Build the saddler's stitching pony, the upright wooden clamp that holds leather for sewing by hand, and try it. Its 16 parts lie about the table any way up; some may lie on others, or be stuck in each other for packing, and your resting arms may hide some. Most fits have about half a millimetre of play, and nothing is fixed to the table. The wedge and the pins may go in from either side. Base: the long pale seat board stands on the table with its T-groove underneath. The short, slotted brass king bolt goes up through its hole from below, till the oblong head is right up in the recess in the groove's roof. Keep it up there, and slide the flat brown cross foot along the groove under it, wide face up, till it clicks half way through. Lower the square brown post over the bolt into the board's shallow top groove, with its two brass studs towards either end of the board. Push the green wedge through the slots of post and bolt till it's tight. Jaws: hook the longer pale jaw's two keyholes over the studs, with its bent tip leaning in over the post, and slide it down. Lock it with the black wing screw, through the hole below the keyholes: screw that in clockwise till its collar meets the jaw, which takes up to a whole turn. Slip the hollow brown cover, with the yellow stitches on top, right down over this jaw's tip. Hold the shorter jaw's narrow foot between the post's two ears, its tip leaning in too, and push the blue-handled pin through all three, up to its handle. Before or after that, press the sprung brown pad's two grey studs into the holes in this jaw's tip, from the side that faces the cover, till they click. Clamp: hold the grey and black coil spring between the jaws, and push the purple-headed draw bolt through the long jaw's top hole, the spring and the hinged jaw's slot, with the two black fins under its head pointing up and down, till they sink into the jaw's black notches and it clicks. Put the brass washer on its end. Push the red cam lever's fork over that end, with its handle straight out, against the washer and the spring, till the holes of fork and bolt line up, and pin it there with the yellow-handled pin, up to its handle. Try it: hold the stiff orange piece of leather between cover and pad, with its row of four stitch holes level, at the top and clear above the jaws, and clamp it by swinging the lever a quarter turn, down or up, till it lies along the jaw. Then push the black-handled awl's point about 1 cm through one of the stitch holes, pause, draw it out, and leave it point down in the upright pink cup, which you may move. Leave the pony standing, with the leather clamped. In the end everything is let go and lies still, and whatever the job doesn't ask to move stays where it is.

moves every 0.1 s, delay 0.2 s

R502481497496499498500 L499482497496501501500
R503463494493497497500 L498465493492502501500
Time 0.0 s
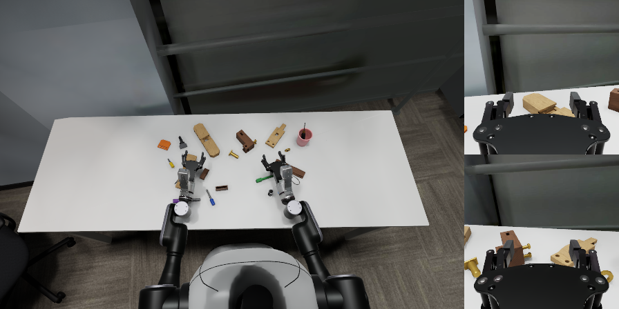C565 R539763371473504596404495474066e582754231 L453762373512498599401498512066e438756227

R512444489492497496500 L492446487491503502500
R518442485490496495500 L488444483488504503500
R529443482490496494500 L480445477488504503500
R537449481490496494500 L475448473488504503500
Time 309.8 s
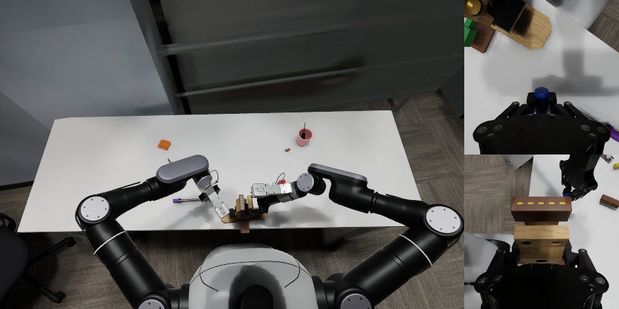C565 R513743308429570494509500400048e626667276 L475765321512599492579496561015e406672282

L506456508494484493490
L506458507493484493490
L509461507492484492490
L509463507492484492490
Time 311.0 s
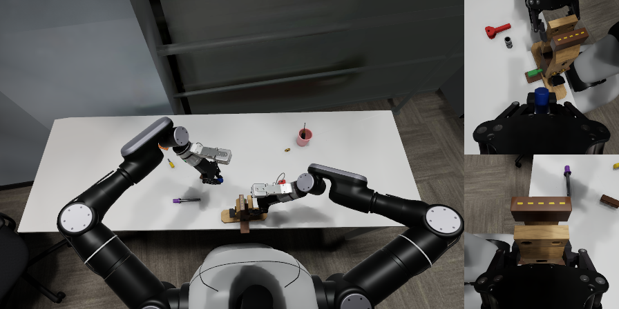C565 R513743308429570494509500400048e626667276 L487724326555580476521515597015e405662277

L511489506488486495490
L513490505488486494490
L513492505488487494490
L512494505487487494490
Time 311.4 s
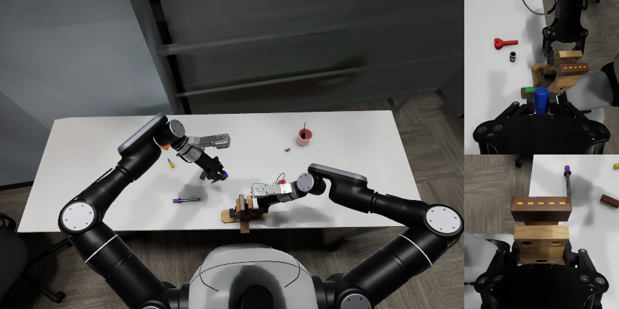C565 R513743308429570494509500400048e626667276 L492720328566571475503531595015e405662278

L512498506487487495490
L512500506486487495490
L512502505486488494490
L512504505486488494490
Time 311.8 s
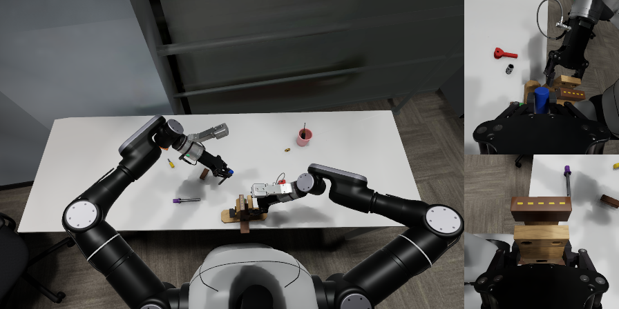C565 R513743308429570494509500400048e626667276 L497719330575561475490547588016e405666279

L512507505486488494490
L512509505485489494490
L511513504485489494490
L511515504485489494490
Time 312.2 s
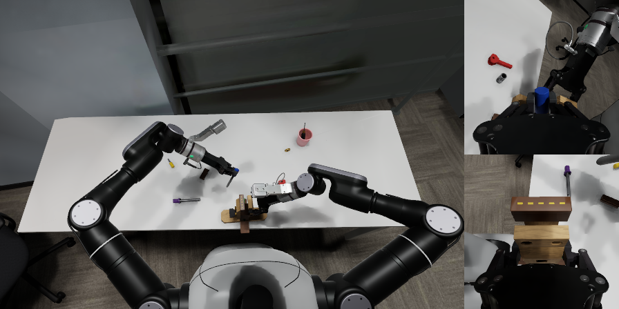C565 R513743308429570494509500400048e626667276 L502722332584549477481566573016e405672280

L510518503484490494490
L510520503484490494490
L510523504484490493490
L510526503484491493490
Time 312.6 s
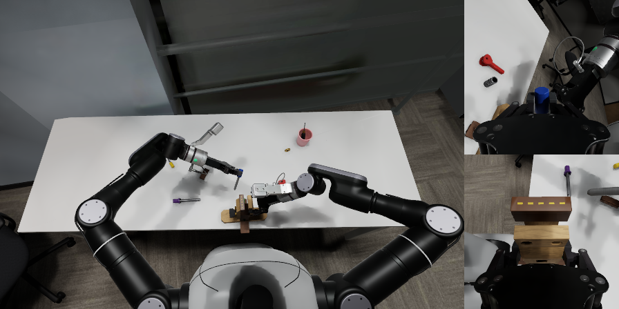C565 R513743308429570494509500400048e626667276 L506729334591537482478581554016e405680282

L509530503484491493490
L509532502484491493490
L507536502484492492490e506536501
L507537502485492492490e508539500
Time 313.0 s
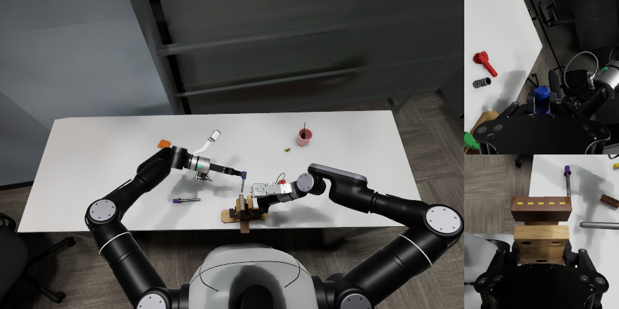C565 R513743308429570494509500400048e626667276 L510742335597521488483594529016e407691283

L505523501490495495490
L504521500491495495490
L505521502490494493490
L504524499490495494490
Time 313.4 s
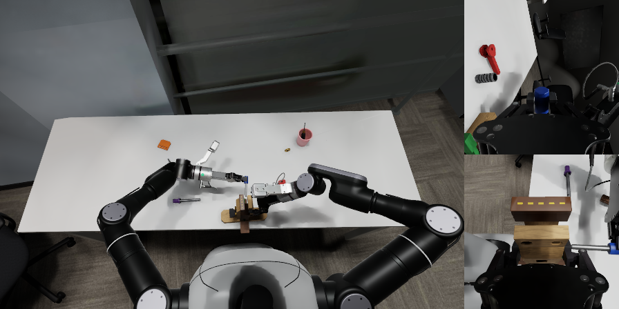C565 R513743308429570494509500400048e626667276 L511750336599512493489598514016e409701283

L503519500493497496490
L502516502495497496490
L502515502495497497490e506521495
L502512501496498498490e504520494
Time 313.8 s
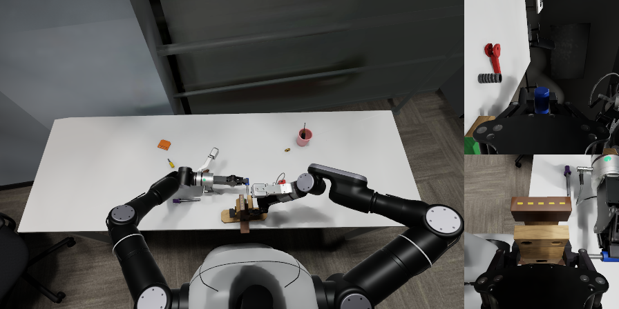C565 R513743308429570494509500400048e626667276 L512759336600504498496600503016e412708283

L501506502497498498490
L501503499
L502501495
L502500494
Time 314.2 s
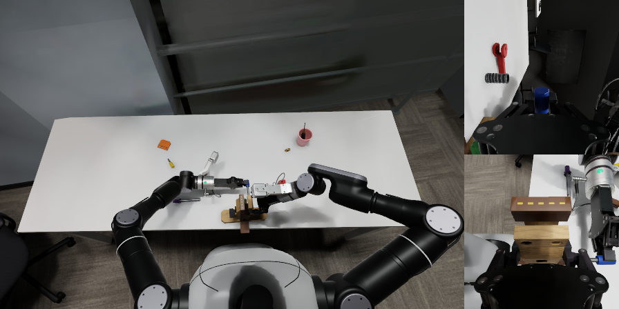C565 R513743308429570494509500400048e626667276 L513763335600502500498600498016e413713281

L501500494
L500500494
L500499497e497505495
Le499505496
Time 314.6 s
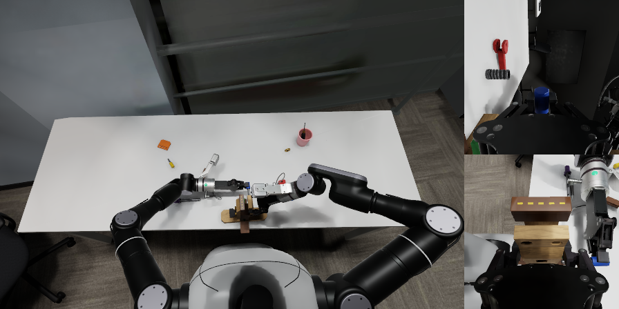C565 R513743308429570494509500400048e626667276 L513764333600502500498600498016e412714280

L500498501
hold
hold
hold
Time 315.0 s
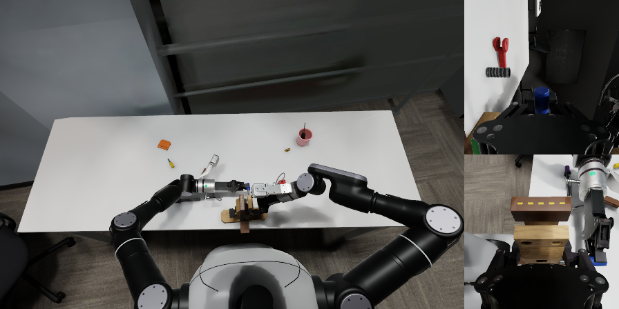C565 R513743308429570494509500400048e626667276 L513764332600502500498600499016e411715279

hold
L500498499501501499490
L500499497
L501500496
L502500493
L501501492
L500501492
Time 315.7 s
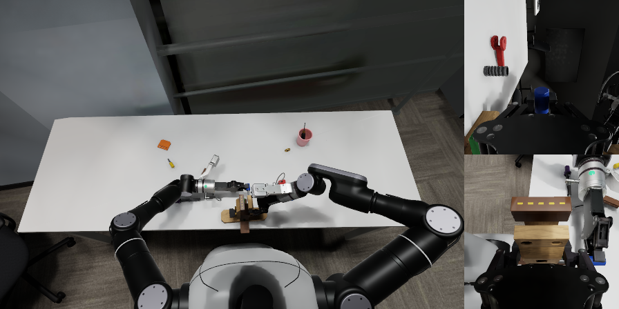C565 R513743308429570494509500400048e626667276 L513763331600501499499600499016e411715279

L501501491
L502500490e495505493
L500500500500500500490
L500500500
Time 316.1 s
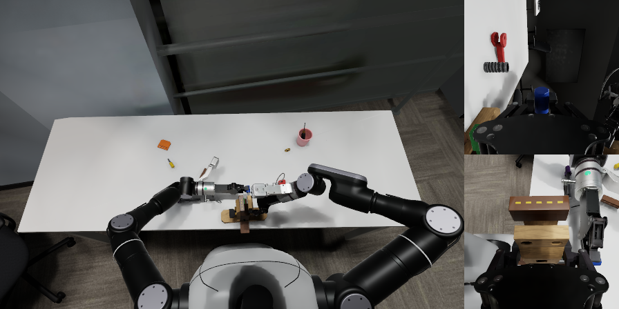C565 R513743307428570494509500400048e626667276 L513764328600502500498600499016e409715277

hold
L501500498
hold
hold
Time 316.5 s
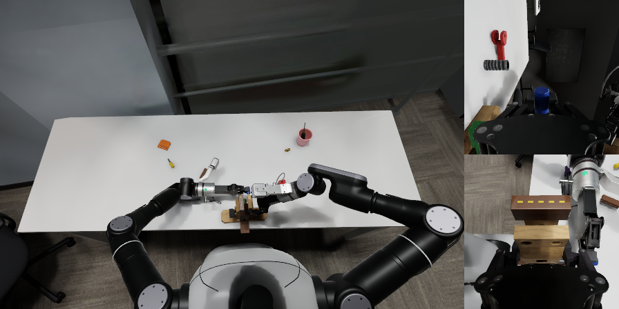C565 R513743307428570494509500400048e626667276 L513764329600502500498600500016e409716276

L501500500499501500490
L502500501
L502500502
R500499500
hold
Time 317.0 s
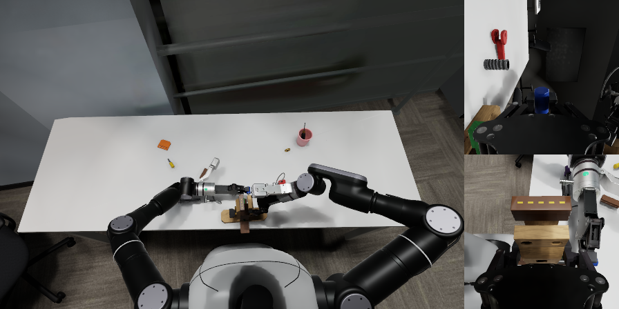C565 R513743307429570494509500400048e626667276 L514764329600502499498600499016e409716277

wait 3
L500499499
L500499498
L500499495
L501499493
L501500492
